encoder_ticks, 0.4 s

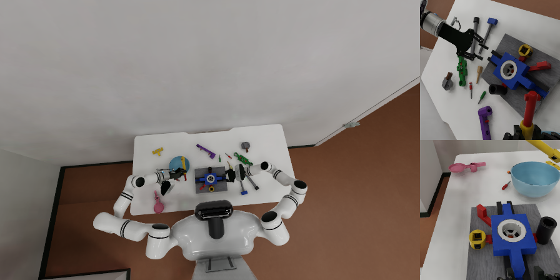R joints 32 77 36 73 -53 45 -95, 289 -102 105, 1 70 -71, 100 -1 0, 30. L joints -17 -63 116 98 -107 -52 132, 323 167 213, 23 -63 -75, -49 59 -64, 17. Camera 74 11 1396, 36 -2 -93, -10 -100 -1
2414,2929,2457,2873,1446,2565,966,30,1853,1328,3366,3158,828,1454,3551,17

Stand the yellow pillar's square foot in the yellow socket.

2414,2929,2457,2873,1446,2565,966,30,1848,1310,3355,3211,801,1438,3348,0
